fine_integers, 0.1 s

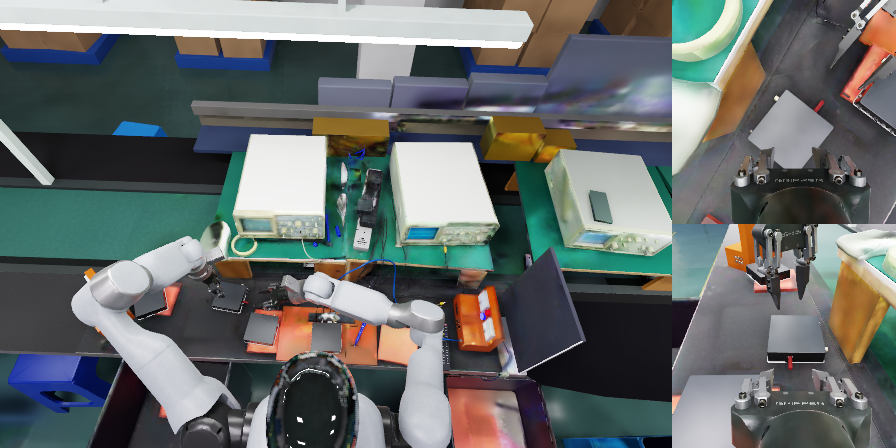R 459 257 64, 12 79 -61, 99 -14 1, 50. L 477 390 91, 7 -11 -99, -86 -51 0, 50. Camera -82 -21 1344, 57 0 -82, 3 -100 2
45948,25736,6447,-18043,-15690,-8994,4967,47726,38970,9089,26688,-15307,1734,4955

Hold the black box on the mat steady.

done
